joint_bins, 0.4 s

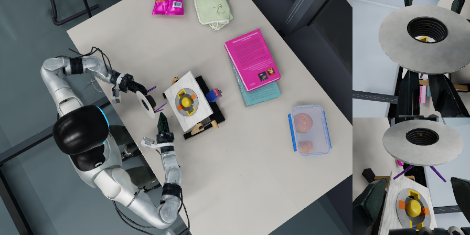R joints -45 -71 63 -20 -25 -22 -21, 244 -10 157, 33 94 -1, 15 -4 99, 83. L joints 2 80 -11 -16 21 -41 18, 246 105 169, 53 -85 1, -14 -10 -98, 12. Camera 157 -260 1229, 12 20 -97, 85 -53 0

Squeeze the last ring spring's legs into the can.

133 130 122 129 127 126 131 255 128 128 128 129 129 128 128 0
